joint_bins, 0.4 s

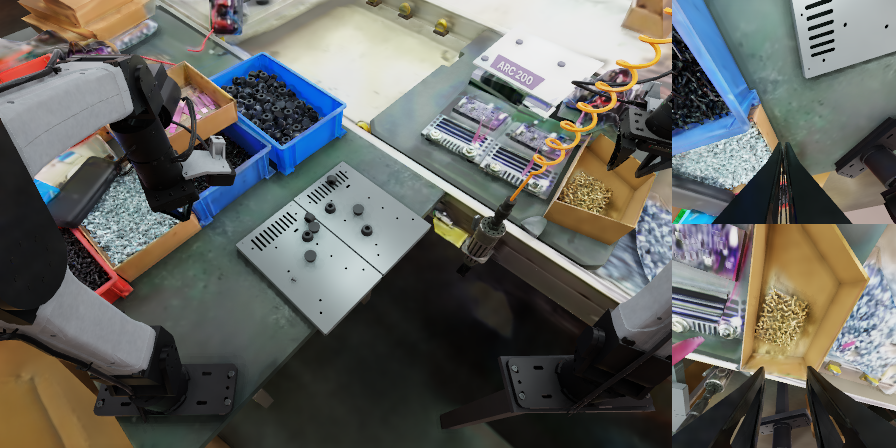R joints -25 113 99 -77 0 -2, 335 -464 128, -1 1 -100, -38 -92 -1, 44. L joints 0 91 68 -71 0 61, 258 310 110, -6 1 -100, -87 -49 5, 5. Camera -91 62 614, 54 -1 -84, -2 -100 0

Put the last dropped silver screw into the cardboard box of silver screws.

128 128 128 128 128 128 117 154 136 125 139 128 136 0
